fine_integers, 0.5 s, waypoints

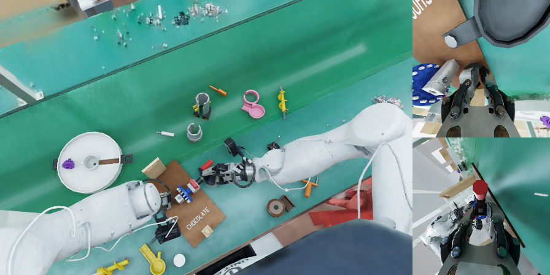R 356 -62 52, 38 85 -37, -49 -16 -86, 25. L 341 111 17, 1 -12 -99, 11 99 -11, 0. Camera 216 4 910, 29 -14 -95, -44 -90 0
35616,-6219,5248,-17909,7707,-258,2522,34130,11118,1741,1651,31169,-1800,0

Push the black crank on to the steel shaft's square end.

35628,-6216,5240,-17685,7302,-648,1532,34208,11261,3962,1720,31157,-1642,0
